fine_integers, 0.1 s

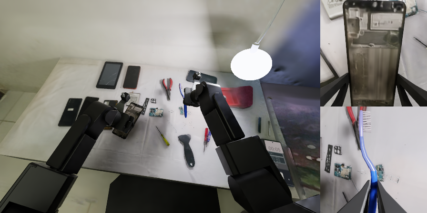R 573 -96 84, 30 31 -90, 2 -95 -32, 12. L 469 173 72, 20 -24 -95, -46 -88 12, 73. Base. Camera 218 23 644, 50 0 -86, 1 -100 1
57267,-9649,8401,-27851,451,-4337,1157,46861,17317,7206,28502,-6670,3791,7275,0,0,0

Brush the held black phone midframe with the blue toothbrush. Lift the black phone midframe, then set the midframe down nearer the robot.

54516,-8825,9085,-27120,296,-4270,0,47595,16656,8093,28318,-5693,4197,6234,-18,17,-3
